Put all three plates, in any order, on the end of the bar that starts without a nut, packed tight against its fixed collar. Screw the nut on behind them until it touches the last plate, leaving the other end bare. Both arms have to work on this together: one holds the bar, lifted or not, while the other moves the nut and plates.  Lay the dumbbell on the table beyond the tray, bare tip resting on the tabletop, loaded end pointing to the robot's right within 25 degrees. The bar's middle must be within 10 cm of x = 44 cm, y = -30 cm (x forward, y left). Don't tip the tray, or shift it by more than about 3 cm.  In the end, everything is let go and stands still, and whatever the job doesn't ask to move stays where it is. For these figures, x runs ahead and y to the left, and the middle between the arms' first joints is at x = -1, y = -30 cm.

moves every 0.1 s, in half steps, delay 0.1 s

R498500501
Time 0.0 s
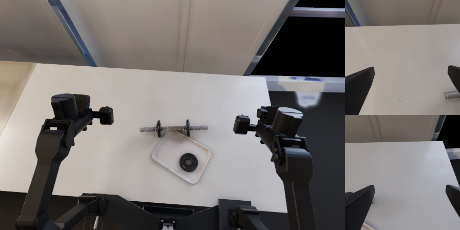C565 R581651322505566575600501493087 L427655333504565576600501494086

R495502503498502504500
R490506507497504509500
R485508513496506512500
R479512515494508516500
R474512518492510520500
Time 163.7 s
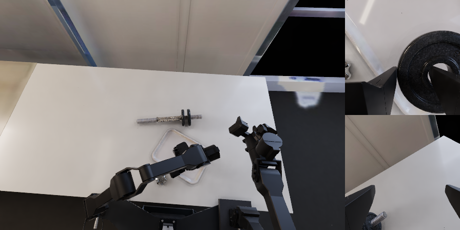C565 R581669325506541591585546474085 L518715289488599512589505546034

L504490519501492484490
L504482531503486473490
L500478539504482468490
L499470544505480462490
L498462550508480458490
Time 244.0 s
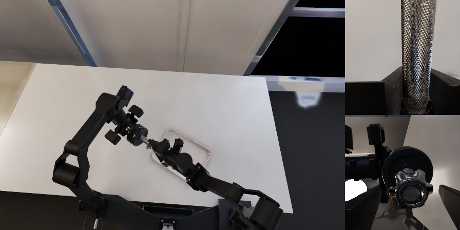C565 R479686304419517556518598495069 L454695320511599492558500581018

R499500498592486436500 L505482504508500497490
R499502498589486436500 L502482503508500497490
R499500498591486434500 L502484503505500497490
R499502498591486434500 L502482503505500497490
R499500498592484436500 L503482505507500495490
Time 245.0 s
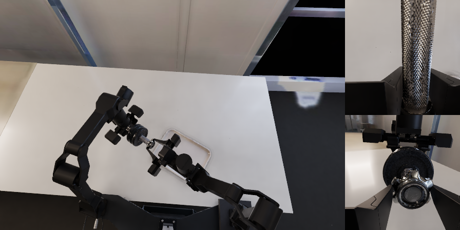C565 R479685304420518558558493581042 L454695320511599492558500581018

R500500500500500500460 L502482503505500497490
R500502500500500500460 L503482505507500495490
R498500501464506525490 L503482505507500495490
R500500500428512550490 L502482503505500497490
R498496501408516567490 L502482503505500497490
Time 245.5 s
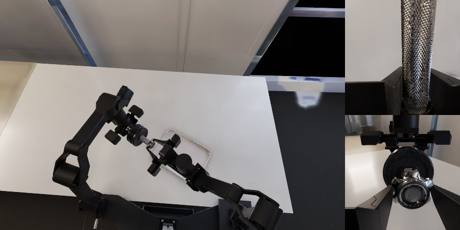C565 R479685304420518558560510579042 L454695320511599492558500581018

R499498503408516567490 L505480504507500495490
R498498501409514566490 L503482505508498497490
R500498500408514564490 L502482503506498498490
R498498501408514564490 L502482503
R499498503409514566490 L502482503505500497490
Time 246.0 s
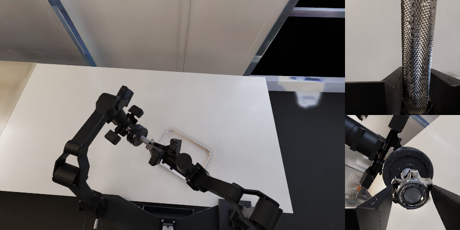C565 R479686304420518557539588527042 L454695320511599492558500581018

R499498503409514566490 L503482505507500495490
R500498500409514566490 L502482503505500497490
R498500501409514566490 L502482503505500497490
R498500501409516566490 L504482502505500497490
R498500501408516564490 L503484505508500497490
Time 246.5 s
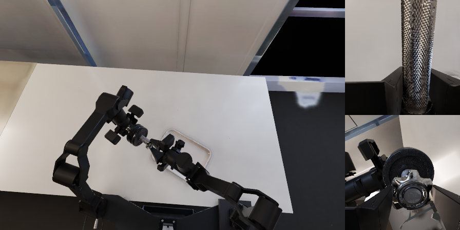C565 R479686304419516557483586451042 L454695320511599491558500581018

R498500501409514566490 L503484505506500498490
R498498501409514566490 L504482502
R497498499408514567490 L504482502505500497490
R499498498445510540527 L502484503507500495490
R500496500483504514527 L502484503507500495490
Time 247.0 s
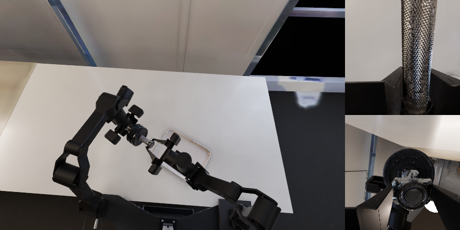C565 R478686304420516557444511418042 L454695320511599491559500581018

R500496500503500501526 L504482502505500497490
R499498503500500500506 L503482505505500497490
L503480505506500498490
L502482503506500498490
L502482503507498495490
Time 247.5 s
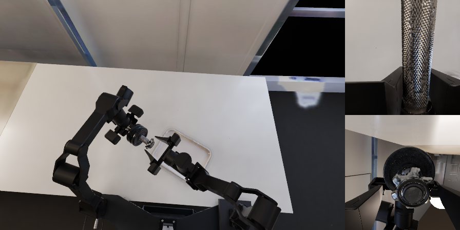C565 R478685304420515558443507418067 L454695320511599492559500581018

L503484505507498495490
R507498493500500500519 L505482504505500497490
R515496490500500500519 L504482502
R518500487500500500509 L502482503505500497490
R516498489 L502482503505500497490
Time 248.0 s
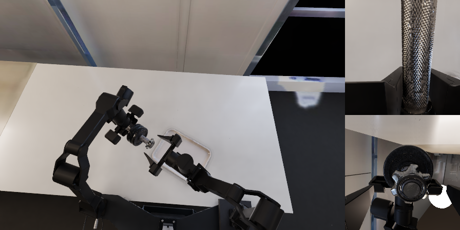C565 R480685303420515558443507418088 L454695320511599492558500581018

R515500490 L502482503506500498490
R513498491 L502482503508500497490
R511498492 L502484503507500495490
R510500493 L504482502505500497490
R510500493 L505482504505500497490
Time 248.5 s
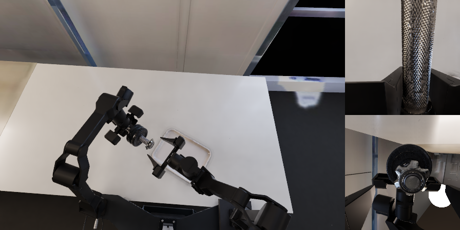C565 R483684301420515558442507419086 L454695320511599491558501581018

R508500494 L503480505507500495490
R508500494 L502482503505500497490
R508500494 L505484504505500497490
R508498494 L505482504508500497490
R507500495 L502482503506500498490
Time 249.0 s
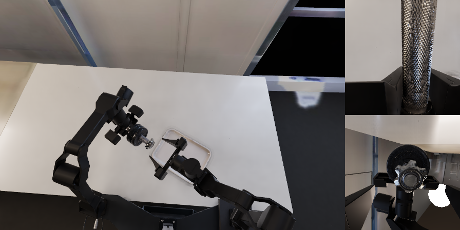C565 R485684299420514558442507419086 L454695320511599491558500581018

R507500495 L502482503505500497490
R508500494 L503482505505500497490
R508500494 L502482503505498497490
R509500496 L502482503507498495490
R509500496 L503482505507500495490
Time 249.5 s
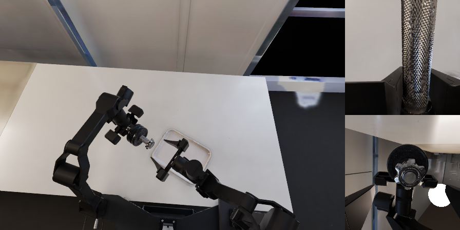C565 R487683298420514558442507419086 L454695320511599491558500581018

R505500497 L502484503506500498490
L504482502506500498490
L502482503505500497490
L503482505505500497490
L503482505507500495490
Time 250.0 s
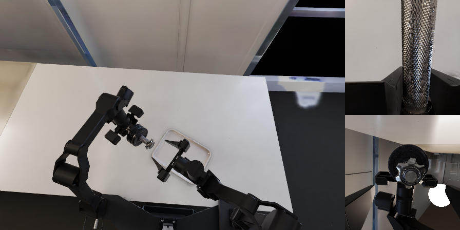C565 R488683298420515558442507419086 L454695320511599492558500581018

L503482505507500495490
L504482502505500497490
L502482503505500497490
L503482505508500497490
L502482503506500498490
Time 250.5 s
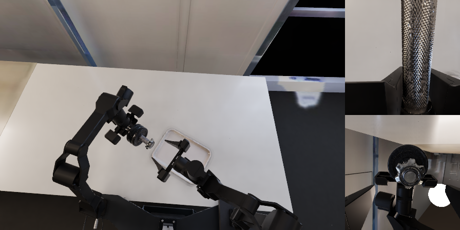C565 R488683298420515558442507419086 L454695320511599492558500581018

L504482502505500497490
L502482503505500497490
L502484503505500497490
L504482502505500497490
L504482502505500497490
R510504510501502494500 L503482505506500498490
R532516536501510484500 L503482505508498497490
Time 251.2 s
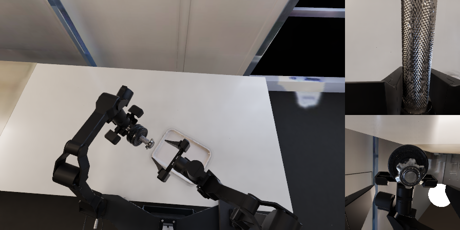C565 R488683298420515558442507419086 L454695320511599491558500581018

R563526563502518472500 L505484504507500495490
R588528578501524463500 L502484503505500497490
R597528574497522461500 L502482503505500497490
R590524557496518466500 L503482505505500497490
R562516533498512480500 L503482505505500497490
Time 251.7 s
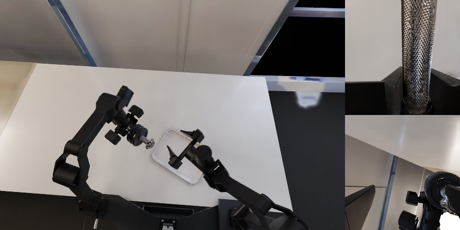C565 R507690313436535569434523428086 L454695320511599492558500581018

R525506512499506491500 L502482503507500495490
R505500504 L504482502508500497490
L502482503505500497490
L503480505505500497490
L505482504505500497490
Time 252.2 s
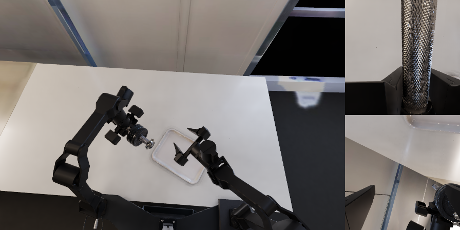C565 R512691315441540570434526430086 L454695320511599492558500581018

L504484502507500495490
L502484503506498498490
L502482503506500498490
L503480505505500497490
L503482505507500495490
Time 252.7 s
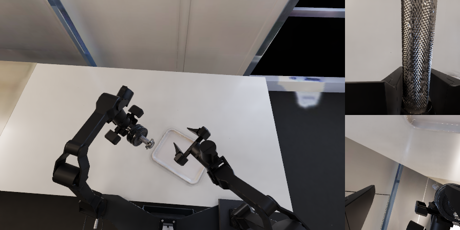C565 R512691316441540571434526430086 L454695320511599492558500581018

L502482503507500495490
L504484502505500497490
L502482503
R498500501 L503480505506500498490
R501502509499498496500 L503482505508500497490
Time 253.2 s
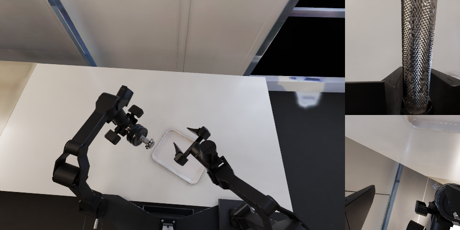C565 R512691316441540571434526430086 L454695320511599492558500581018

R501502519499498491500 L502482503507500495490
R502506528497500485500 L502484503505500497490
R502508535496498481500 L504482502505500497490
R507510541497498478500 L505482504505500497490
R511512548495496475500 L503482505506500498490
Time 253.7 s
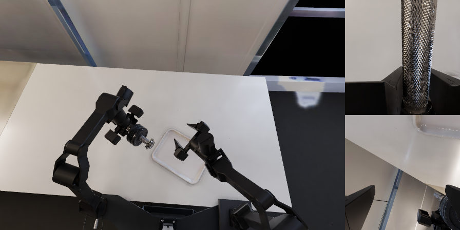C565 R513692322445547569437532429086 L454695320511599492558500581018

R513512550491494472500 L503482505506500498490
R516512555489494471500 L502482503507498495490
R520512554488494469500 L502482503507498495490
R527514552488490469500 L502482503505500497490
R533514550486488469500 L502482503
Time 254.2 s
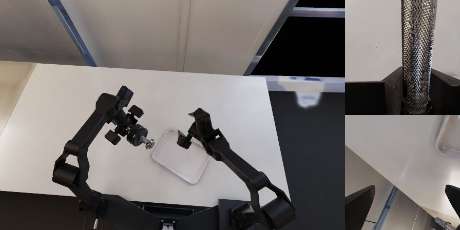C565 R517696334456565561450539423086 L454695320511599492558500581018

R538512547484488470500 L503482505508500497490
R541512542482486471500 L504484502505500497490
R546512538481486472500 L502484503505500497490
R547510533480484475500 L503480505505500497490
R548508527480484478500 L505482504505500497490
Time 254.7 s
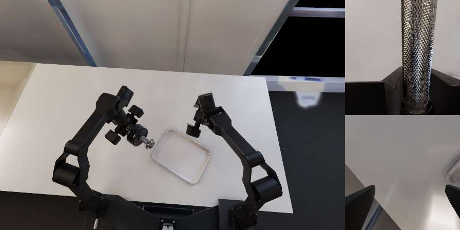C565 R527699345468583545470536412086 L454695320511599491558500581018

R550508519479484480500 L503482505508500497490
R551508513479484483500 L502484503508500497490
R550504509481482486500 L502482503505500497490
R547502504482484488500 L502482503
R543500499482486491500 L503482505505500497490
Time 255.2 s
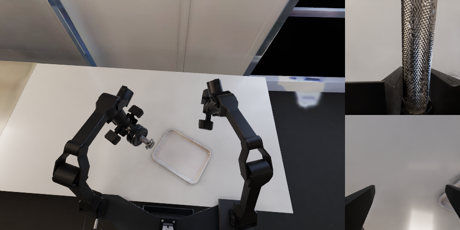C565 R540701349475594525488523403086 L454695320511599492558500581018

R539500497483486493500 L504482502505500497490
R533500494484486494500 L502482503507500495490
R528500495488488496500 L503482505508500497490
R523500494489492498500 L502482503506500498490
R518500495492494498500 L504482502505500497490
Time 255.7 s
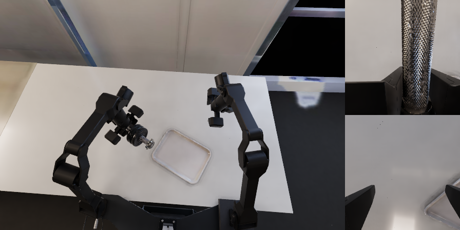C565 R549700348478597510499510400086 L454695320511599491558501581018

R510500498 L505482504507500495490
R504500499 L503482505507500495490
L502482503505498497490
L503480505506500498490
L503482505506500498490
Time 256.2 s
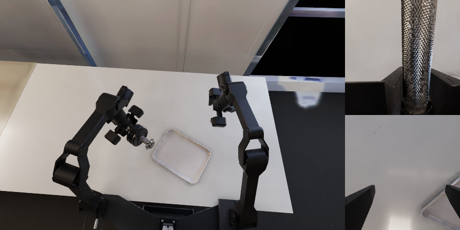C565 R551700347479597506501507400086 L454695320511599491558500581018

L503482505507500495490
L504482502507500495490
L504482502505500497490
L502482503
L502482503505500497490
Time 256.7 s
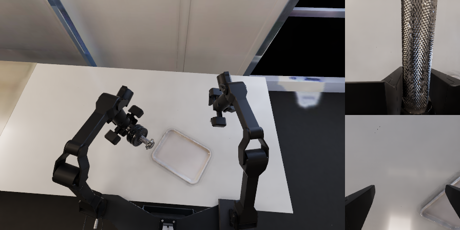C565 R551700347479597506501507400086 L454695320511599492558500581018

L504482502507500495490
L502484503506500498490
L502484503506500498490
L503482505505500497490
L503482505507500495490
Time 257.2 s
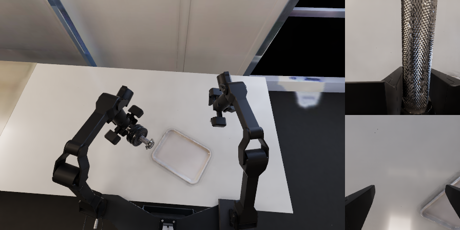C565 R551700347479597506501507400086 L454695320511599492558500581018

L507484507508498497490
L515488519509492499490
L530492535510486500490
L547498553516480501490
L562502564518476502490
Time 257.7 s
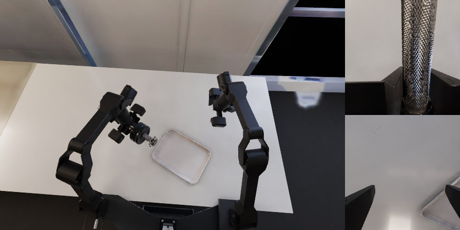C565 R551700347479597506501507400086 L458697324509599494553500585018

L574506568522470500490
L586508572522466497490
L595510570525464495490
L604508569528464491490
L608510561526464489490
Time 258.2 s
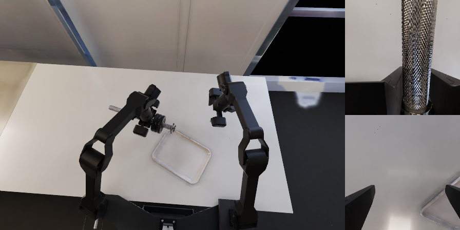C565 R551700347479597506501507400086 L477707338504599509530490595018

L607506552526464485490
L603502543525468483490
L594498534523472481490
L581490529522474482490
L562480523519480485490
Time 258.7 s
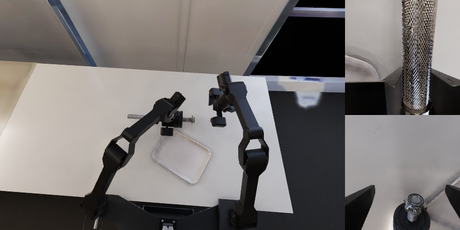C565 R551700347479597506501507400086 L501719346505597525503475597018

L540472516514488488490
L519462514510496490490
L507458514510500493490
L506458513510500493490
L508458511510498493490
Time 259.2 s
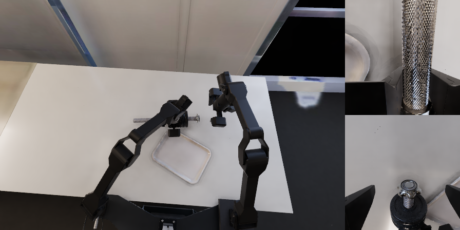C565 R551700347479597506501507400086 L506722347505596528496472596018

L508458511510498493490
L510456510509500492490
L508456511509500492490
L506456513510500493490
L508456511510500493490
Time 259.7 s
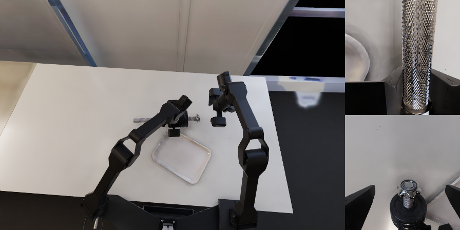C565 R551700347479597506501507400086 L506722347505596528496472596018

L508456511510500493490
L507464510510498493490
L505470511510498493490
L508478511507498493490
L507480510507500493490
L505480511508500494490
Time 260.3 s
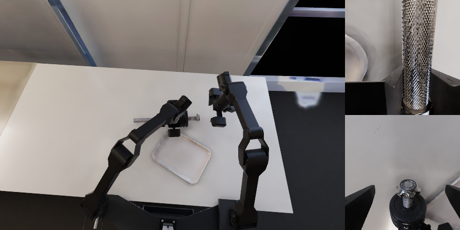C565 R551700347479597506501507400086 L507722348506595530495470595018

L506482508507500495490
L506482508507500495490
L506482508507500495490
L506484508505498497490
L506486508
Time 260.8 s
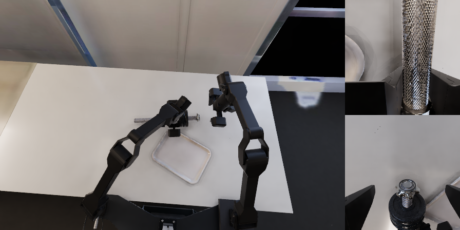C565 R551700347479597506501507400086 L507723348507595532495469595018

L503488508505500497490
L503490508505500497490
L505490507
L503494505
L502496503
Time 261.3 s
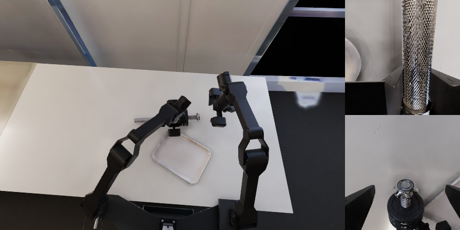C565 R551700347479597506501507400086 L507723349508594533494467594018

L502496503
L502498503
L502500503
L502502503
hold
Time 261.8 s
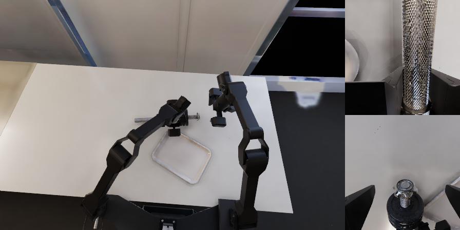C565 R551700347479597506501507400086 L507723349509593534494466594018

hold
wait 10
R490506502500500500480
R481512504500500500480
R475518503498498501491
R475520503498498501510
